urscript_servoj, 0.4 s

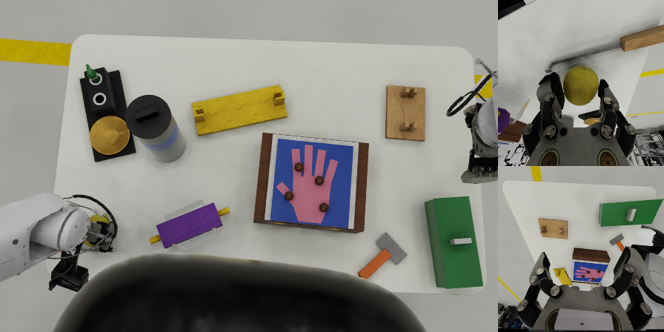R joints 29 -29 -41 -94 145 57 -51, 415 -400 242, 2 -14 -99, -99 -10 0, 123. L joints 55 -21 -9 -107 -164 -28 43, 217 336 28, 0 0 -100, 24 97 0, 65. Camera 170 -9 1092, 20 2 -98, 8 -100 0
servoj([0.5008, -0.5131, -0.7071, -1.6425, 2.5242, 0.9919, -0.8941]) # right
rq_move(0) # right
servoj([0.9527, -0.3620, -0.1654, -1.8683, -2.8640, -0.4810, 0.7486]) # left
rq_move(121) # left

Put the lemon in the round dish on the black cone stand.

servoj([0.9562, -0.3620, -0.1712, -1.8664, -2.8629, -0.4777, 0.7496]) # left
rq_move(140) # left
